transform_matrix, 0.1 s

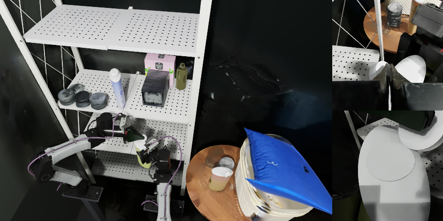R 194 -76 209, 58 81 -4, 81 -58 -1, 48. L 212 -81 298, 16 -98 -10, -99 -15 -2, 0. Camera -445 -310 1234, 67 11 -73, 16 -99 0
right matrix: 0.035 0.815 0.579 0.194 0.027 -0.580 0.814 -0.076 0.999 -0.013 -0.042 0.209; gripper: 0.048
left matrix: -0.005 -0.988 0.156 0.212 -0.098 -0.154 -0.983 -0.081 0.995 -0.020 -0.096 0.298; gripper: 0.000

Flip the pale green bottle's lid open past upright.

right matrix: 0.033 0.819 0.573 0.193 0.024 -0.573 0.819 -0.075 0.999 -0.013 -0.039 0.210; gripper: 0.004
left matrix: 0.006 -0.989 0.147 0.210 -0.104 -0.147 -0.984 -0.082 0.995 -0.010 -0.103 0.294
